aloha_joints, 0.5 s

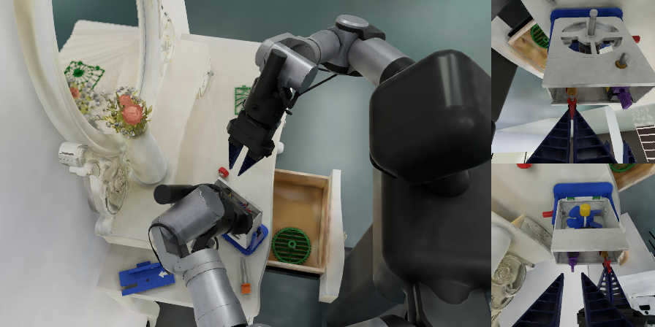R joints -41 -63 14 -129 -79 83 91, 368 -127 270, 28 40 -87, -85 53 -4, 26. L joints -91 45 -73 -82 121 70 -21, 343 -42 234, -25 -45 -86, 85 -53 2, 6. Camera 280 334 1124, 7 -49 -87, -99 -14 0
[-1.591, 0.784, -1.276, -1.439, 2.116, 1.229, -0.363, 0.06, -0.721, -1.098, 0.252, -2.250, -1.386, 1.444, 1.589, 0.25]

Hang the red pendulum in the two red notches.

[-1.568, 0.776, -1.272, -1.440, 2.101, 1.220, -0.362, 0.00, -0.721, -1.098, 0.252, -2.250, -1.386, 1.444, 1.589, 0.25]
